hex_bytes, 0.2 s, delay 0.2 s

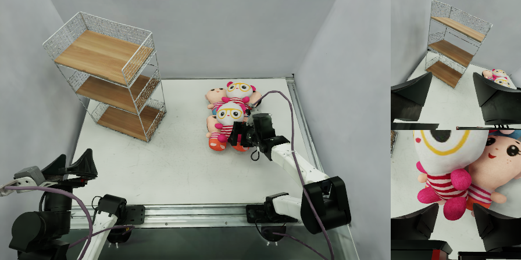R 191 857 457, -35 70 62, 93 32 17, 73. L -333 561 246, -12 -18 98, 95 -32 6, 86. Camera 968, 0 86 51, 100 0 0

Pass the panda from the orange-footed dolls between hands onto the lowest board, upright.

800800800800800800CAC800800800800800800000
